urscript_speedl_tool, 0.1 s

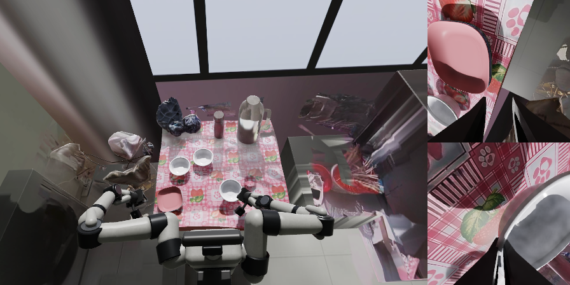R 119 1283 495, -41 81 43, -75 -56 36, 4. L -416 1218 442, 35 92 16, -88 38 -28, 28. Camera 1347, -2 83 56, 100 3 0

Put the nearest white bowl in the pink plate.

speedl(in_tool([0.005, -0.006, 0.003, 0.00, 0.00, 0.00]), a=5) # right
rq_move(244) # right
speedl(in_tool([0.000, 0.000, 0.000, 0.00, 0.00, 0.00]), a=5) # left
rq_move(173) # left
